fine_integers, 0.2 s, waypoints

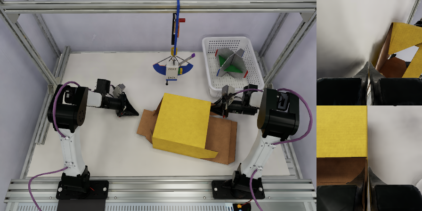R 348 -222 69, 24 96 -17, 97 -24 -2, 2. L 355 115 14, 17 -83 -53, 11 -52 85, 0. Camera -167 1 954, 51 1 -86, 0 -100 -1
34754,-22182,6949,-15348,-11763,-12703,244,35454,11474,1390,21234,2181,1135,0

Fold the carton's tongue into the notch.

34686,-22063,6508,-15393,-12024,-12525,0,35008,9974,879,21142,2060,1126,83
